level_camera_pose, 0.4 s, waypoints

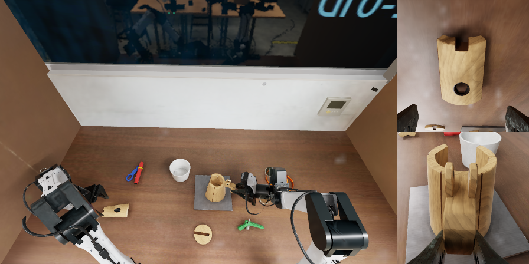R 163 801 383, -89 36 27, 30 0 96, 21. L -386 821 315, 47 88 1, -3 0 100, 69. Camera 889, 1 75 66, 100 -1 0
R541700346411536527530500596021 L404705329547588501497500600069

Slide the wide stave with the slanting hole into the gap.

R541700346411536527529500596016 L410718328548588502498499600070
